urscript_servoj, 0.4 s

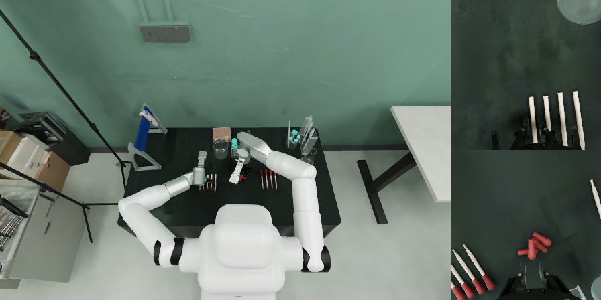R joints 96 3 -127 -53 21 -24 64, 478 -23 77, -6 2 -100, 36 93 0, 21. L joints -61 45 88 -96 -120 28 59, 451 197 12, 34 2 -94, 2 -100 -1, 15. Camera -120 35 1283, 53 3 -85, 4 -100 -1
servoj([1.6668, 0.0542, -2.2227, -0.9239, 0.3662, -0.4248, 1.1195]) # right
rq_move(179) # right
servoj([-1.0710, 0.7771, 1.5433, -1.6801, -2.0957, 0.4919, 1.0378]) # left
rq_move(201) # left

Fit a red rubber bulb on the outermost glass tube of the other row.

servoj([1.6195, 0.0319, -2.2392, -0.8809, 0.3247, -0.4671, 1.0772]) # right
rq_move(177) # right
servoj([-1.0679, 0.7773, 1.5501, -1.6781, -2.0910, 0.4872, 1.0302]) # left
rq_move(255) # left
